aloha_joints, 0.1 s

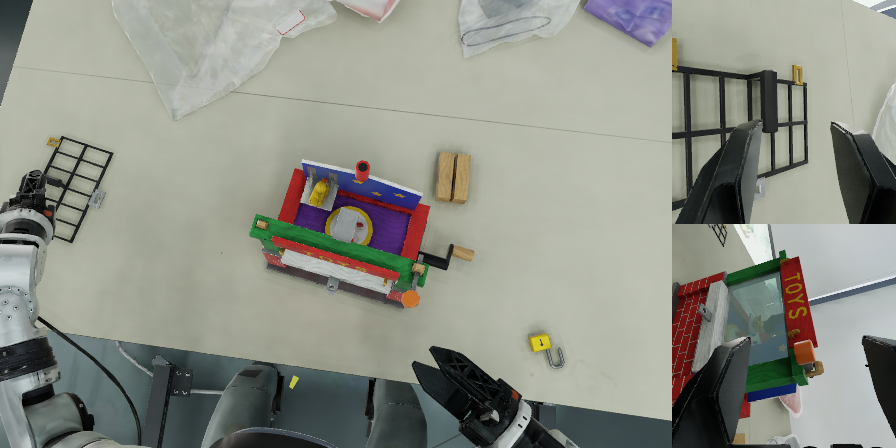R joints 34 -58 -28 -33 -5 -52 14, 166 -111 208, 50 87 -2, 24 -12 96, 59. L joints -11 51 28 14 -113 17 44, 309 430 69, 71 38 -59, 67 -14 73, 35. Camera 141 -16 837, 24 4 -97, 17 -98 0
[-0.194, 0.896, 0.489, 0.248, -1.973, 0.300, 0.766, 0.43, 0.592, -1.012, -0.484, -0.582, -0.084, -0.914, 0.244, 0.72]

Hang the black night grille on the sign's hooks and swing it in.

[-0.247, 0.856, 0.555, 0.282, -1.918, 0.386, 0.806, 0.42, 0.592, -1.012, -0.484, -0.582, -0.084, -0.914, 0.244, 0.72]
